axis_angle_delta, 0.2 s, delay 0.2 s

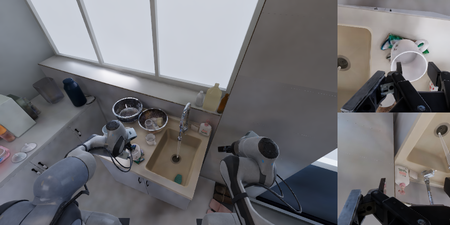R 343 -366 389, 47 0 -88, 0 100 0, 88. L 432 247 215, 15 0 -99, 26 97 4, 45. Camera -74 -31 1133, 68 0 -73, 1 -100 0

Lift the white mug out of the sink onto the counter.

left position: 5.0 -5.1 -6.3; rotation: 0.05 0.86 -0.50 9.2; gripper: 4.5
